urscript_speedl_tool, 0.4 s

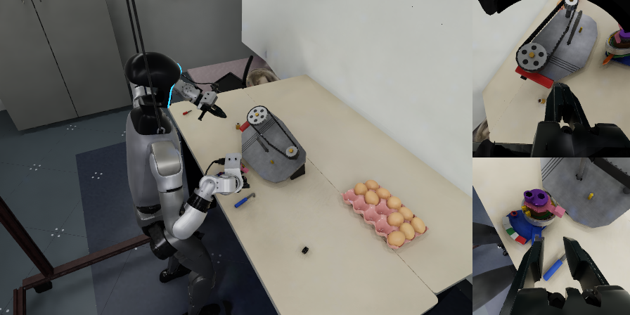R 10 791 756, 22 64 73, 98 -17 -14, 28. L -49 724 1032, 83 54 -17, -45 44 -78, 0. Camera 863, 0 67 74, 100 0 0

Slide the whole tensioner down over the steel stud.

speedl(in_tool([-0.014, -0.057, 0.059, 0.26, 0.09, 0.24]), a=5) # right
rq_move(168) # right
speedl(in_tool([0.000, 0.000, 0.000, 0.00, 0.00, 0.00]), a=5) # left
rq_move(255) # left
